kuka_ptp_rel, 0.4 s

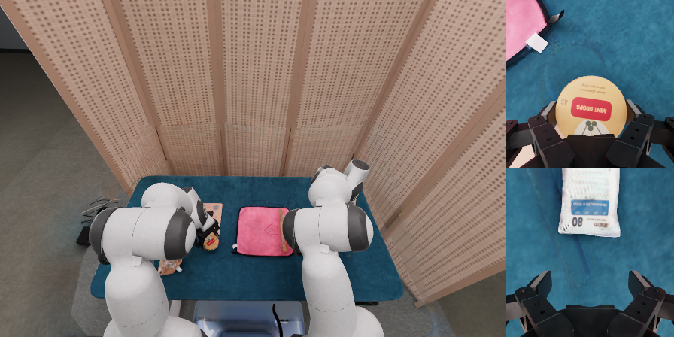R joints 34 35 -54 -114 37 129 108, 578 -419 122, 0 1 -100, 23 97 1, 85. L joints -7 14 5 -142 -28 140 106, 414 198 36, -21 -27 -94, -78 63 0, 72. Camera -78 1 1098, 68 1 -73, 4 -100 2

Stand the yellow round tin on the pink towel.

L: PTP_REL {A1 -5.32, A2 -0.79, A3 -3.83, A4 5.98, A5 0.83, A6 -3.86, A7 -11.24}
L: GRIP(31.9)
